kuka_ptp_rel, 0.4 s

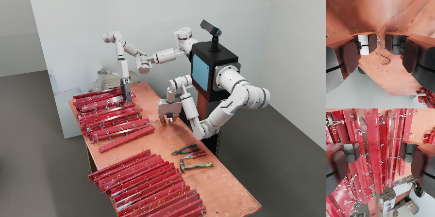R joints 164 -74 67 66 -117 119 -149, 514 -255 176, 3 43 -90, -2 90 43, 101. L joints -107 -115 161 -109 -20 116 -165, 264 -101 14, -9 -37 -93, 97 -22 0, 28. Camera 871 1474 1298, -28 -78 -56, -94 34 0

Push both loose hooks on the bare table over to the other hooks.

L: PTP_REL {A1 0.32, A2 0.03, A3 -0.35, A4 0.13, A5 0.15, A6 -0.76, A7 0.14}
L: GRIP(26.4)
